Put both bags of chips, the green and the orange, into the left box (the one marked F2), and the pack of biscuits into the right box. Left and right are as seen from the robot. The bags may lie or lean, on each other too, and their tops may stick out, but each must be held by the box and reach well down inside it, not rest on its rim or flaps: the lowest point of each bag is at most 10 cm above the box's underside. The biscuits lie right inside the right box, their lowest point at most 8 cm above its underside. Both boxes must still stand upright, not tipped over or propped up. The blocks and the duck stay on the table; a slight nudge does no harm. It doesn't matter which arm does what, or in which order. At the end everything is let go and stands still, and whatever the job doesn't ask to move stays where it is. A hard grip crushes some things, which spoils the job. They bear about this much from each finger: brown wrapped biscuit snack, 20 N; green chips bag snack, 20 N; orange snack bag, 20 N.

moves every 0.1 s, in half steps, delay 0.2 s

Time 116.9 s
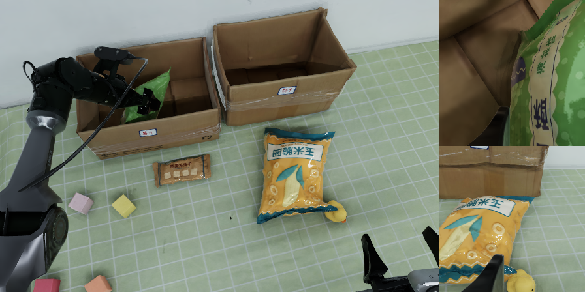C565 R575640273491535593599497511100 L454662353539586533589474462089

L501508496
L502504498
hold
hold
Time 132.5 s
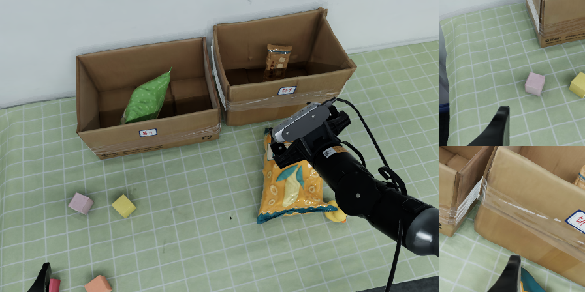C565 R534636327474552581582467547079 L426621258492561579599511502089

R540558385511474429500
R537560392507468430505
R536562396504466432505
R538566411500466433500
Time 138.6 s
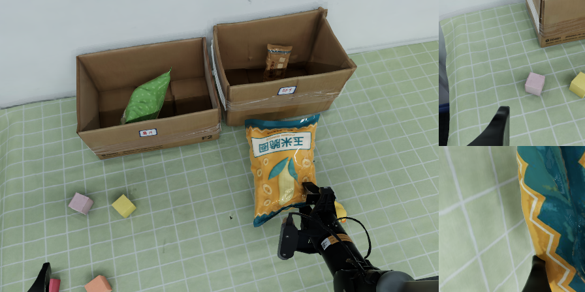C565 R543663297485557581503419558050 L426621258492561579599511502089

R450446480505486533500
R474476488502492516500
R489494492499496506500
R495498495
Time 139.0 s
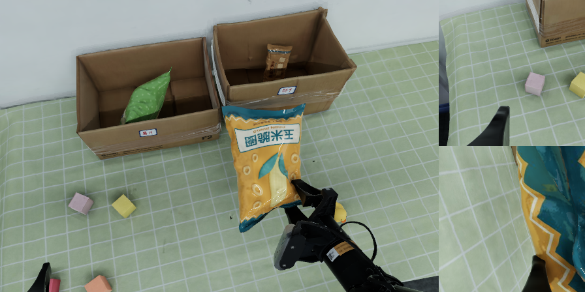C565 R534650294465546582517417553050 L426621258492561579599511502089

R495500495
R497500495
R496500497
hold
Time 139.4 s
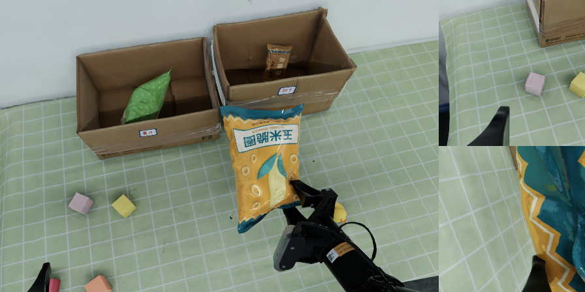C565 R533650294464545581518418554050 L426621258492561579599511502089

hold
hold
hold
R493488503494504513500
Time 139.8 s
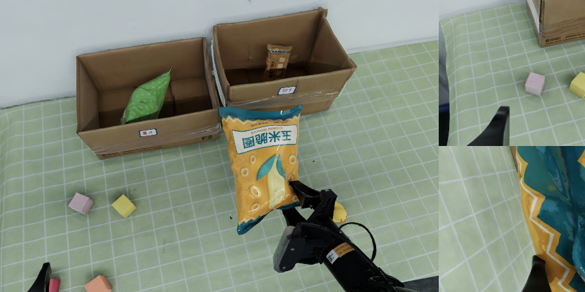C565 R533650293463545581517418554050 L426621258492561579599511502089

R485476506488508528500
R474460510481514548500
R467446517477518559500
R462436523472520566500
R460432522467520568500
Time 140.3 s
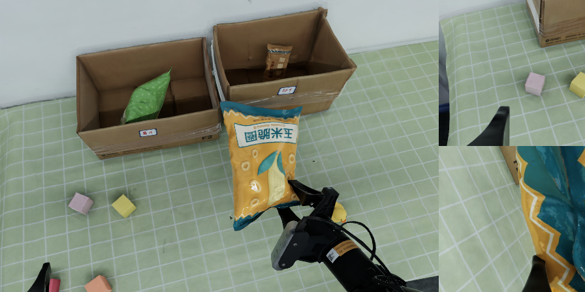C565 R530646293459545579533426559050 L426621258492561579599511502089

R458430524463520569500
R456428526461518567500
R455424531459518567500
R452422533460518565500
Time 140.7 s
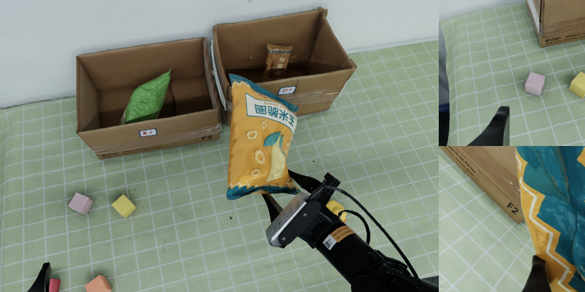C565 R523636296451542576563457565050 L426621258492561579599511502089

R447414540458518562500
R445406544456518562500
R444390550456516562500
R444382550458516562500
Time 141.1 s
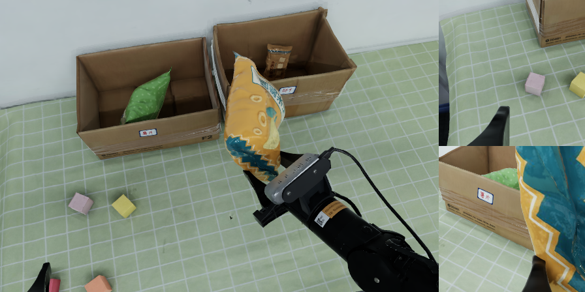C565 R516626300444541572577493563050 L426621258492561579599511502089

R446372548462514561500
R448364547465512559500
R448370551461512557500
R443378554459512554500
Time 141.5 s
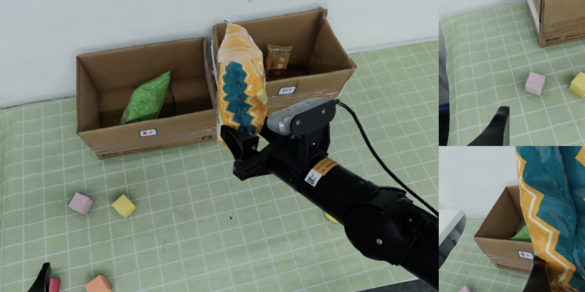C565 R505603308436534569576540551050 L426621258492561579599511502089

R440420564455512544500
R439456569454512533500
R434512585450514523500
R431550597445514516500
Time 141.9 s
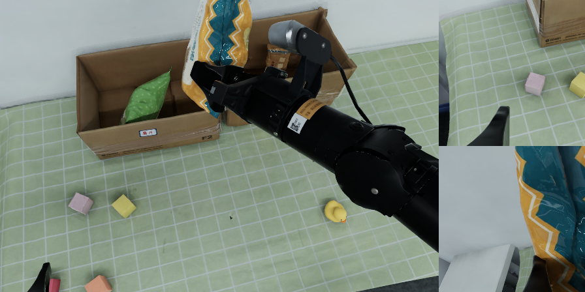C565 R495584317431529566562571533050 L426621258492561579599511502089

R436588599446516508500
R443608594449516504500
R458610578457516502500
R467602568464516500500
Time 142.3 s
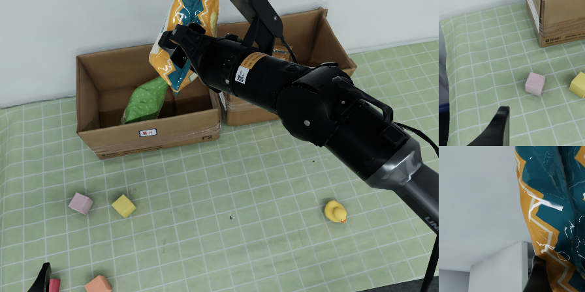C565 R483592331433542561556583504050 L426621258492561579599511502089

R479588556472514500500
R484578548478512499500
R490570541482510497500
R492568537484508498500
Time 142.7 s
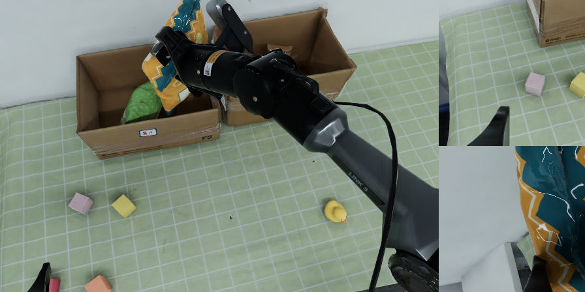C565 R476610341438555555555581481050 L426621258492561579599511502089

R495568534484508498500
R497570532484508498500
R500568528486508498500
R500566526488508498500
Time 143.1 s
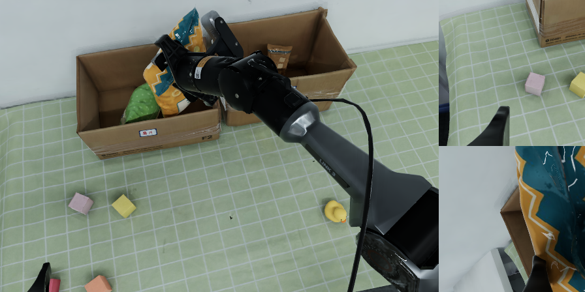C565 R474623345441562552555578469050 L426621258492561579599511502089

R501558522490506497500
R501548520494504497500
R503536517
R506528515500502500500
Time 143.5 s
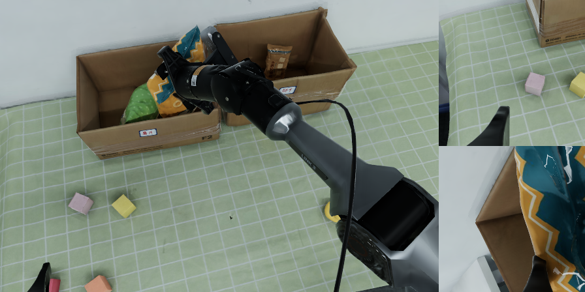C565 R474634347444567549554574461050 L426621258492561579599511502089

R506516513
R506510513
R504506511502502500529
R504502511502500500529
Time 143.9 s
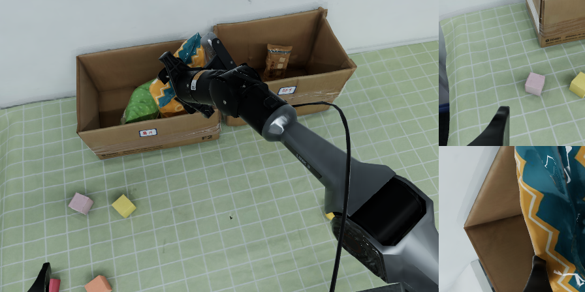C565 R474638348445568549554573459050 L426621258492561579599511502089

R504502511502500500517
R502502510
R503502509
R501502506
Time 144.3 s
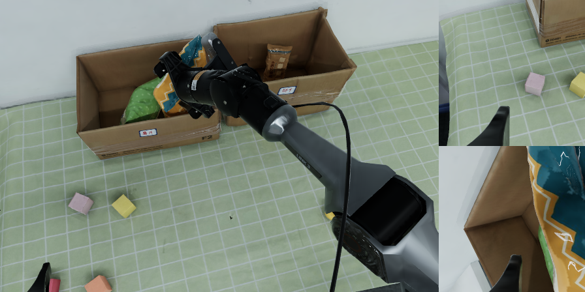C565 R474638348445568549554574459078 L426621258492561579599511502089

R501500504
hold
hold
hold
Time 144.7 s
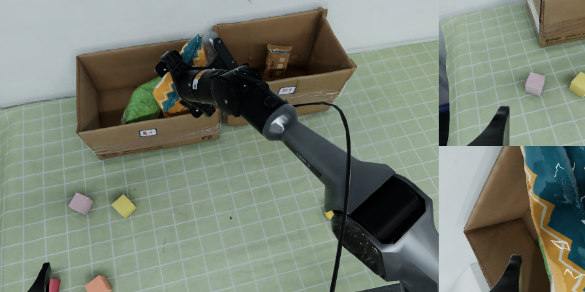C565 R474639349445567550554574460078 L426621258492561579599511502089

hold
R509478491
R519456481
R540434466501498496500
R556418454501496494500
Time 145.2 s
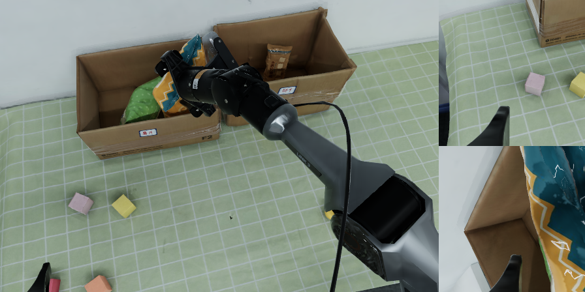C565 R474639349445567550554574460078 L426621258492561579599511502089

R583432436500492484500
R603452421500488476500
R620482407501486470500
R625498400501484466500
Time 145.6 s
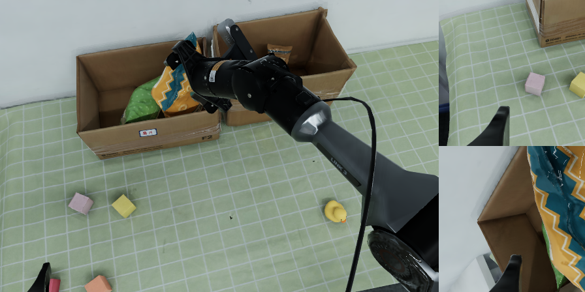C565 R484625343446568550557573463078 L426621258492561579599511502089

R627508398505482466500
R627510396507482467500
R627510396511482469500
R627506398514484472500
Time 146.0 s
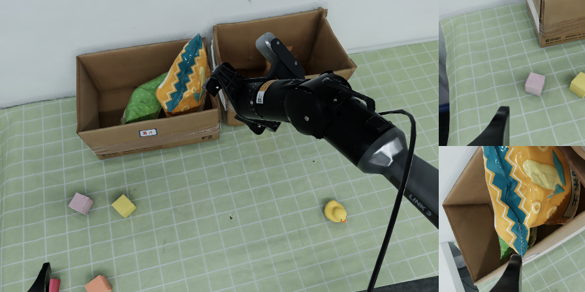C565 R504623327453574547571564470078 L426621258492561579599511502089

R626500402520484475500
R626494406524486475500
R626494406528486476500
R626494406530488474500
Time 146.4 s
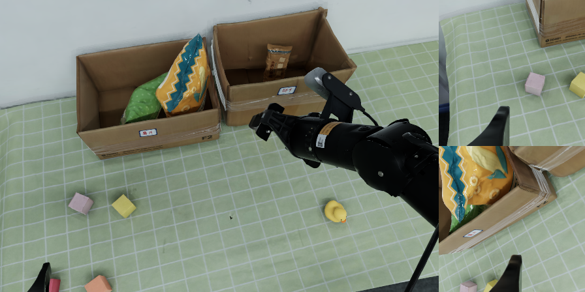C565 R524622311459577550581555481078 L426621258492561579599511502089

R623500408533490473500
R621504409533494471500
R612508414533496469500
R606510417533498469500
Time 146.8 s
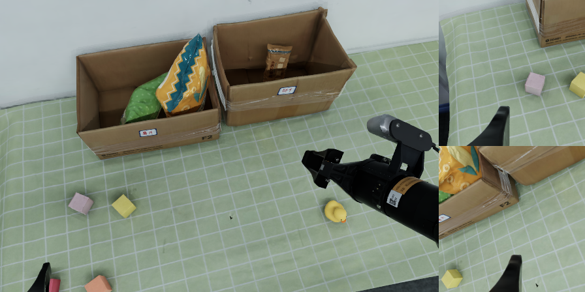C565 R545620296465571561588547495078 L426621258492561579599511502089

R588512431527500472500
R569514444520502475500
R538514465511502483500
R517518478502500490500
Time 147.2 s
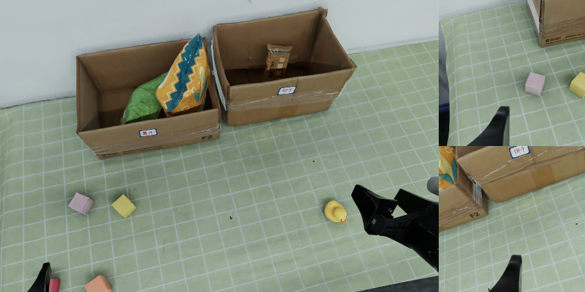C565 R561618284475560575594534504078 L426621258492561579599511502089

R510516489497500495500
R503516490
R502516490
R500516490
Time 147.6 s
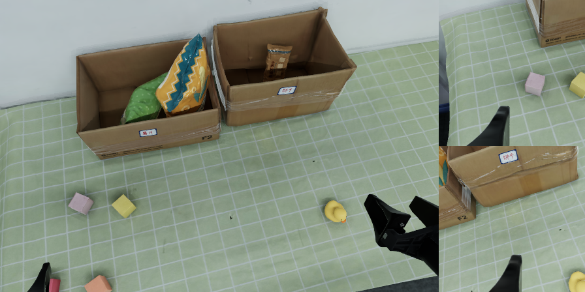C565 R564618282478558579596529505078 L426621258492561579599511502089

R501514492
R501508496
R500504498
hold
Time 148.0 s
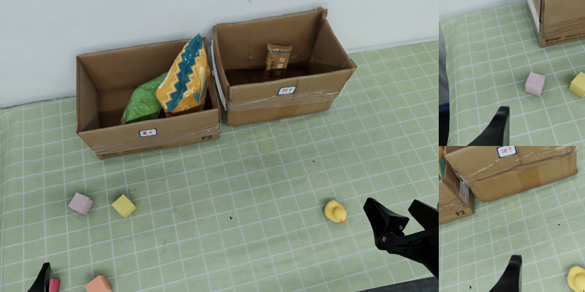C565 R565620281478560577596529505078 L426621258492561579599511502089

hold
hold
hold
hold
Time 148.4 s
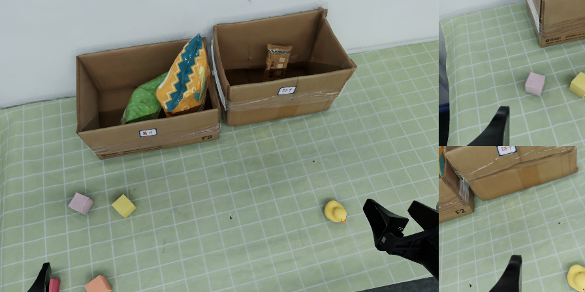C565 R565620281478560577596529505078 L426621258492561579599511502089

hold
hold
hold
hold
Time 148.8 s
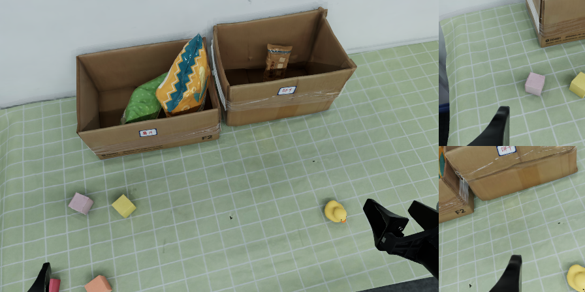C565 R565620281478560577596529505078 L426621258492561579599511502089

hold
hold
hold
hold
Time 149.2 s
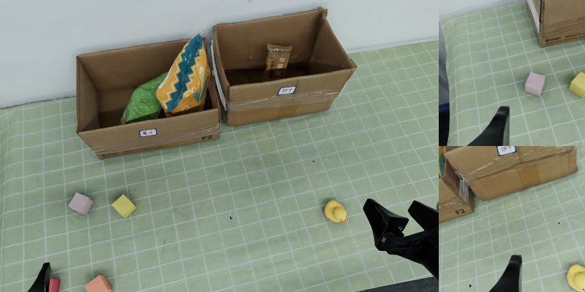C565 R565620281478560577596529505078 L426621258492561579599511502089

done
